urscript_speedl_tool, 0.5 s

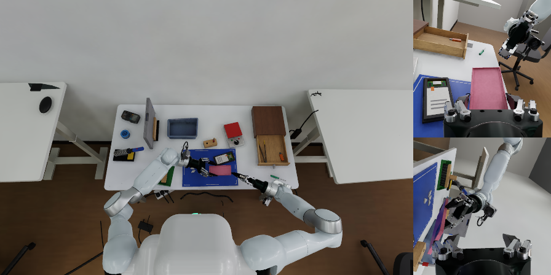R 165 1205 320, -91 -11 39, 1 -97 -26, 82. L 76 1292 360, 89 44 -15, -3 -25 -97, 64. Camera 1375, 1 91 40, 100 -2 0

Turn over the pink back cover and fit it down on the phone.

speedl(in_tool([-0.001, 0.000, 0.081, 0.00, 0.00, 0.00]), a=5) # right
rq_move(0) # right
speedl(in_tool([0.043, 0.014, -0.112, -0.09, 0.52, -0.91]), a=5) # left
rq_move(90) # left
